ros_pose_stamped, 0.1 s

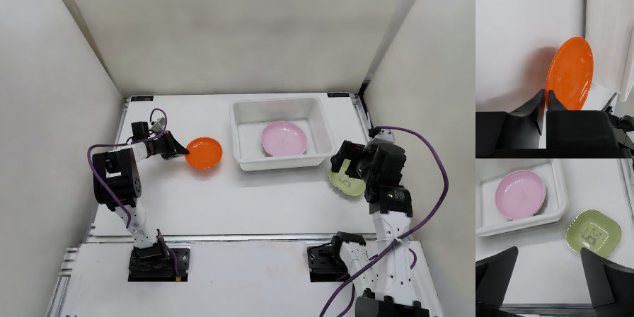R 248 -315 246, 86 1 -50, -9 -98 -18, 87. L 407 246 67, 52 -64 -56, -1 -67 75, 4. Camera -178 31 967, 52 0 -85, -1 -100 -1
right_pose: {position: {x: 0.2478, y: -0.3148, z: 0.2458}, orientation: {x: -0.863, y: 0.087, z: -0.495, w: 0.055}}
right_gripper: {position: 0.0870}
left_pose: {position: {x: 0.4068, y: 0.2461, z: 0.0667}, orientation: {x: 0.878, y: 0.104, z: 0.249, w: 0.395}}
left_gripper: {position: 0.0044}

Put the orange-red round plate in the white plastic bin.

right_pose: {position: {x: 0.2479, y: -0.3147, z: 0.2458}, orientation: {x: -0.863, y: 0.086, z: -0.495, w: 0.055}}
left_pose: {position: {x: 0.4056, y: 0.2466, z: 0.0667}, orientation: {x: 0.879, y: 0.105, z: 0.244, w: 0.397}}
left_gripper: {position: 0.0000}
